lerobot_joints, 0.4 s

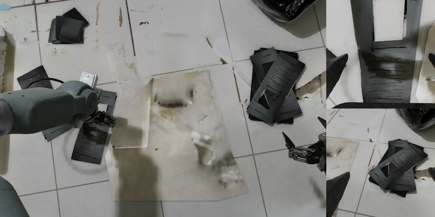R joints -122 49 42 114 32 -1 -6, 293 -330 219, 78 22 -58, 28 -96 1, 101. L joints -11 -61 110 -75 -126 24 -18, 402 225 29, 1 0 -100, -34 -94 0, 101. Camera 139 45 1331, 21 -2 -98, -11 -99 0
{"right_j1.pos": -122.1, "right_j2.pos": 48.6, "right_j3.pos": 42.4, "right_j4.pos": 114.2, "right_j5.pos": 32.2, "right_j6.pos": -0.8, "right_j7.pos": -6.5, "right_grip.pos": 100, "left_j1.pos": -11.4, "left_j2.pos": -60.6, "left_j3.pos": 110.4, "left_j4.pos": -74.8, "left_j5.pos": -126.1, "left_j6.pos": 24.0, "left_j7.pos": -18.4, "left_grip.pos": 100}

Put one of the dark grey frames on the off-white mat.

{"right_j1.pos": -122.1, "right_j2.pos": 48.6, "right_j3.pos": 42.4, "right_j4.pos": 114.2, "right_j5.pos": 32.2, "right_j6.pos": -0.8, "right_j7.pos": -6.5, "right_grip.pos": 100, "left_j1.pos": -10.1, "left_j2.pos": -61.2, "left_j3.pos": 110.5, "left_j4.pos": -73.1, "left_j5.pos": -125.6, "left_j6.pos": 23.7, "left_j7.pos": -17.5, "left_grip.pos": 100}
